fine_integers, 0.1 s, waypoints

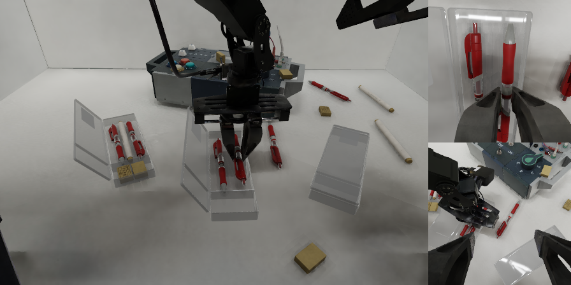R 211 -163 255, 60 41 -69, 49 -87 -9, 68. L 251 -33 30, -1 0 -100, 4 -100 0, 9. Camera -104 13 312, 81 0 -59, -1 -100 0
21143,-16341,25469,-25844,-6205,-10584,6840,25146,-3288,3014,31395,678,-149,911

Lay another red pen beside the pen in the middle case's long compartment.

21182,-16327,25524,-25834,-6189,-10601,6840,25161,-3743,3561,31310,626,-57,0
